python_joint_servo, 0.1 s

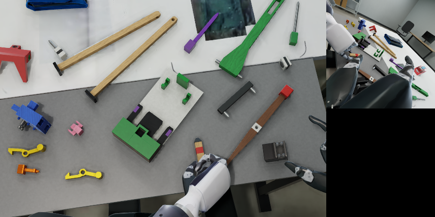R joints 15 -30 -10 -25 4 -15 5, 320 -251 177, 53 83 -16, 77 -38 51, 88, tips 22 73 177, 25 176 185, 2 93 123, -16 98 125, -34 101 121. L joints -37 14 -78 -20 109 -4 -48, 330 -82 19, 71 3 -70, 5 -100 1, 28, tips 12 90 169, 14 139 181, 20 94 118, 37 92 111, 53 94 119. Camera 182 26 1018, 27 -3 -96, -11 -99 0
right.servo_j([0.263, -0.516, -0.168, -0.433, 0.063, -0.258, 0.085])
right.gripper.move(0.088)
right.move_thumb(0.022, 0.073, 0.177)
right.move_index(0.025, 0.176, 0.185)
right.move_middle(0.002, 0.093, 0.123)
right.move_ring(-0.016, 0.098, 0.125)
right.move_little(-0.034, 0.101, 0.121)
left.servo_j([-0.654, 0.250, -1.360, -0.345, 1.899, -0.070, -0.829])
left.gripper.move(0.028)
left.move_thumb(0.012, 0.090, 0.169)
left.move_index(0.014, 0.139, 0.181)
left.move_middle(0.020, 0.094, 0.118)
left.move_ring(0.037, 0.092, 0.111)
left.move_little(0.053, 0.094, 0.119)

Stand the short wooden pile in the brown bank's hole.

right.gripper.move(0.087)
left.servo_j([-0.653, 0.253, -1.360, -0.325, 1.900, -0.064, -0.813])
left.gripper.move(0.026)
left.move_thumb(0.012, 0.090, 0.170)
